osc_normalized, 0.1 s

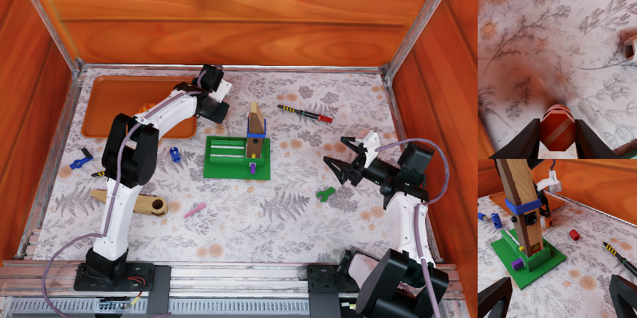R 288 -266 212, 65 72 -25, 74 -67 0, 77. L 513 52 62, 44 -24 -86, -49 -87 0, 25. Camera -146 5 957, 48 -2 -88, 0 -100 3

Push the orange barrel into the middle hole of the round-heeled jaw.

[0.000, 0.000, 0.000, 0.000, 0.000, 0.000, -0.71, -0.047, 0.037, 0.041, 0.005, 0.013, 0.044, 1.00]
